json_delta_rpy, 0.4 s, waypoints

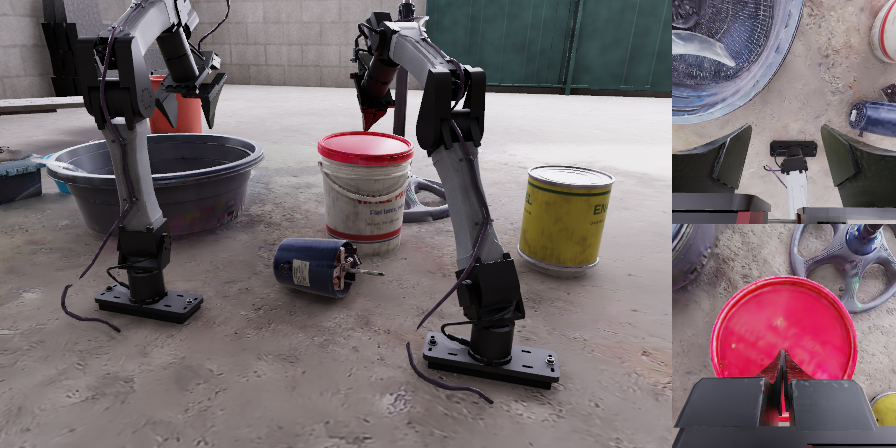R 440 2 299, 62 43 -66, 57 -82 0, 0. L 272 354 314, 46 0 -89, 2 -100 1, 87. Camera -708 -272 486, 90 27 -35, 29 -96 0

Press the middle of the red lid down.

{"right": {"position": {"x": -0.2, "y": 0.3, "z": -23.1}, "rotation": {"roll": -0.7, "pitch": 0.5, "yaw": 0.2}}}
